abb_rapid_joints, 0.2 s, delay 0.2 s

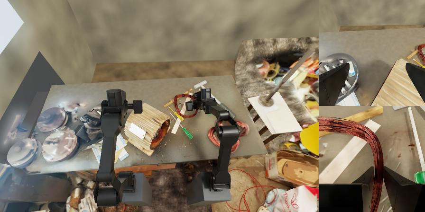R joints 2 122 74 -5 -8 -6, 514 -188 15, 61 15 -78, 19 -98 -4, 11. L joints 1 69 74 -45 0 1, 349 231 290, 77 0 -64, -1 -100 -1, 86. Camera -119 45 990, 54 2 -84, -1 -100 -3
T_ROB_R: MoveAbsJ [2.1,121.5,74.4,-4.9,-7.6,-5.6], vmax, fine, tool0;
T_ROB_R: g_MoveTo 10.9;
T_ROB_L: MoveAbsJ [0.5,69.4,74.3,-45.1,0.4,1.1], vmax, fine, tool0;
T_ROB_L: g_MoveTo 86.0;

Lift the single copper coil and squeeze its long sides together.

T_ROB_R: MoveAbsJ [2.2,117.0,77.1,-12.1,-7.5,-5.6], vmax, fine, tool0;
T_ROB_R: g_MoveTo 0.0;
T_ROB_L: MoveAbsJ [-1.8,69.2,77.4,-49.3,6.5,-9.1], vmax, fine, tool0;
T_ROB_L: g_MoveTo 47.7;
